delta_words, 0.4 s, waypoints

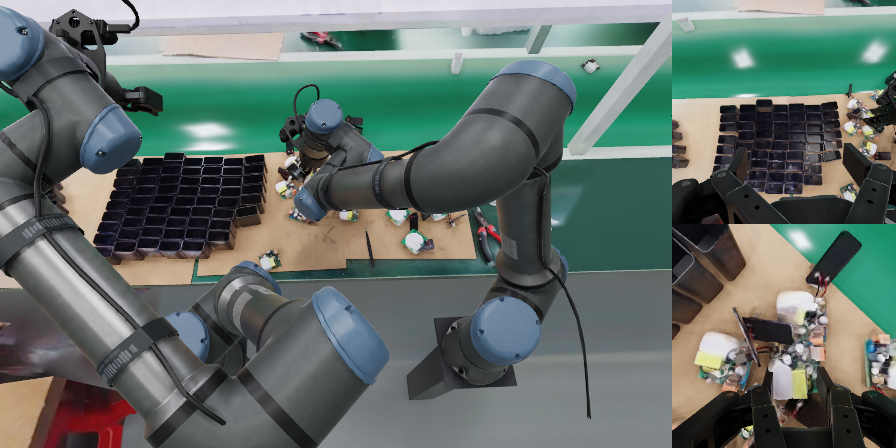R -90 968 667, -20 96 19, 68 0 73, 41. L -378 565 529, -6 87 50, 100 4 4, 88. Camera 994, -1 89 46, 100 1 0

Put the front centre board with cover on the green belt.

R left 1 up 50 away 1 tipaway 0 close 40
